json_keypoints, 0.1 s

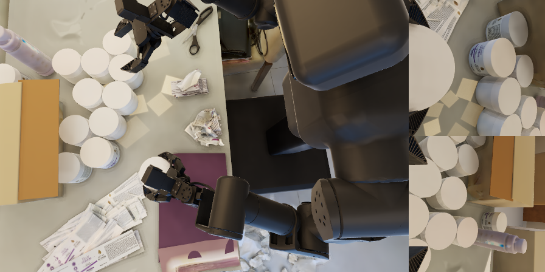R 484 -219 209, 81 13 -57, 16 -99 0, 108. L 415 130 101, 62 -36 -70, -50 -87 0, 100. Camera 249 165 880, -1 -17 -99, -100 7 0
{"right": {"points": [386.5, -234.9, 277.6, 473.5, -156.0, 209.0, 493.9, -282.4, 209.0]}, "left": {"points": [340.6, 173.1, 185.3, 385.0, 78.4, 101.3, 444.5, 182.4, 100.9]}}

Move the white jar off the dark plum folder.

{"left": {"points": [363.3, 152.7, 183.9, 412.7, 67.9, 98.8, 461.6, 155.0, 98.9]}}
